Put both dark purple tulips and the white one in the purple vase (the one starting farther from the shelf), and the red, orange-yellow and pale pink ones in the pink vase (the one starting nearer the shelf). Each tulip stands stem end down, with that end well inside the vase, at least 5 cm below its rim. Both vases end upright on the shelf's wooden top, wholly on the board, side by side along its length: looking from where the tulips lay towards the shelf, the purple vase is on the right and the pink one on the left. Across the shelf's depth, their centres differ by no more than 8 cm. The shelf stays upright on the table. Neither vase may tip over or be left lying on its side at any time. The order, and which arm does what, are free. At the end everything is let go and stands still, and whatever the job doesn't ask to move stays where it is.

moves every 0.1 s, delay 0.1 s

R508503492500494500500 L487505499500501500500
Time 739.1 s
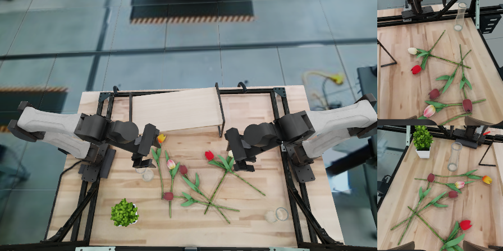C564 R526694309430571489483499599074 L460698314572568486483498401074

R516506484500489501500 L474509498500502500500
R529511474500481501500 L456518498500503500500
R539520466500475500500 L443528497500505502500
R544527463500471498500 L438536497500506504500
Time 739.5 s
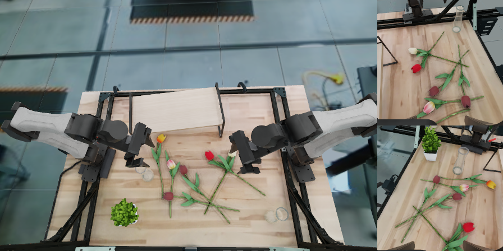C564 R532693304429567480471498596074 L450699315575564484481498402074

R545529462500469498500 L436539498500506504500
R546529464500468498500 L441546501501505506500
R548528465499468499500 L446553503502504507500
R550527469499468499500 L463556504503503509500
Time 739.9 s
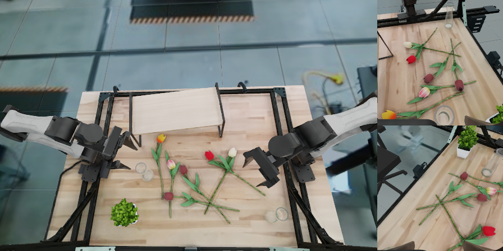C564 R545699293437566459444498583074 L433705315578559479475498403074

R552526471499468499500 L475556503504502510500
R553528475499468498500 L486542501504501510500
R555530477499468497500 L491530500503501509500
R552537480501469496500 L495518501502500506500
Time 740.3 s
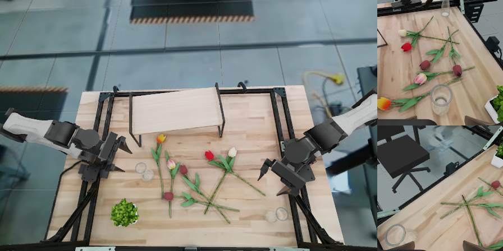C564 R559703285450563440422497562074 L427715315575562478473498404074

R549542481502470495500 L496516503502499505500
R540544485502475494500 L496516503502499505500
R531542487502479495500 L496516503502499505500
R519529491501486497500 L497514503502499505500
